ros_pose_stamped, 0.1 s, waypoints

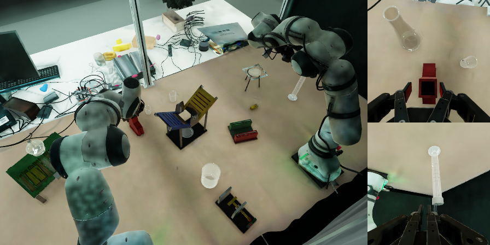R 438 -715 292, -68 -43 -59, 53 -85 1, 11. L 662 241 125, 26 6 -96, 18 -98 -1, 63. Camera -189 381 1154, 52 -29 -80, -49 -87 0
right_pose: {position: {x: 0.4384, y: -0.7147, z: 0.2924}, orientation: {x: 0.859, y: 0.242, z: -0.433, w: 0.129}}
right_gripper: {position: 0.0115}
left_pose: {position: {x: 0.6623, y: 0.2413, z: 0.1252}, orientation: {x: -0.987, y: -0.091, z: -0.134, w: 0.016}}
left_gripper: {position: 0.0630}

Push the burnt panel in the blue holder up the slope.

right_pose: {position: {x: 0.4355, y: -0.6784, z: 0.2942}, orientation: {x: 0.867, y: 0.229, z: -0.428, w: 0.114}}
right_gripper: {position: 0.0000}
left_pose: {position: {x: 0.6534, y: 0.2374, z: 0.1623}, orientation: {x: -0.987, y: -0.091, z: -0.136, w: 0.011}}
left_gripper: {position: 0.0622}
